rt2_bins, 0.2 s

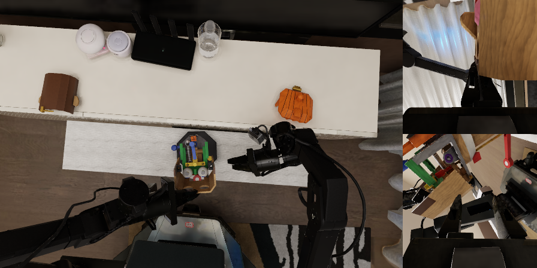R 336 -132 116, -26 92 -30, -36 -38 -85, 45. L 265 -27 232, 22 -85 -47, 97 14 20, 4. Camera 384 -34 870, 5 1 -100, 8 -100 -1

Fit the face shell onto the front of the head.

0 128 128 128 128 128 128 134 131 129 126 128 128 128 255
